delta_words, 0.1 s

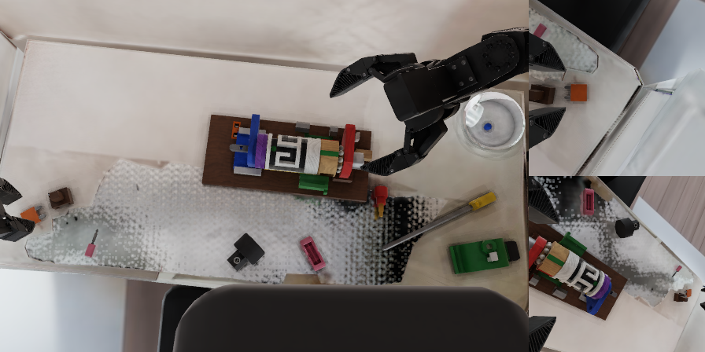R 107 695 212, -59 79 -13, -38 -14 91, 100. L -369 786 110, 1 100 1, -50 0 87, 44. Camera 855, 0 98 21, 100 0 0

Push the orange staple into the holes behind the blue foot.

R right 0 tipaway 0 close 1 L left 7 cw 1 tipleft 1 open 1
